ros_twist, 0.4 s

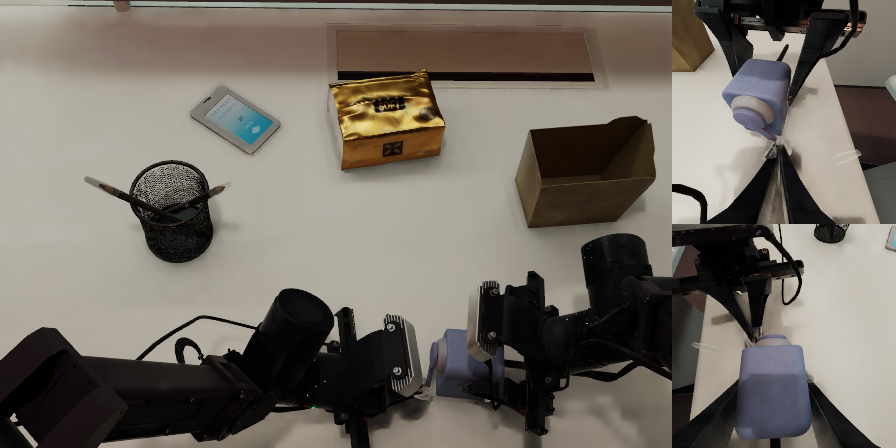R 335 -160 50, 4 70 -71, 100 -8 -2, 57. L 305 -93 26, 12 -87 -49, -99 -15 2, 5. Camera 27 4 866, 50 0 -87, 5 -100 3

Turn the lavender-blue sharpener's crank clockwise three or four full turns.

right_twist: {linear: {x: 0.000, y: 0.000, z: 0.000}, angular: {x: 0.00, y: 0.00, z: 0.00}}
right_gripper: {position: 0.045}
left_twist: {linear: {x: 0.005, y: -0.001, z: -0.005}, angular: {x: 0.00, y: 0.00, z: 0.00}}
left_gripper: {position: 0.005}
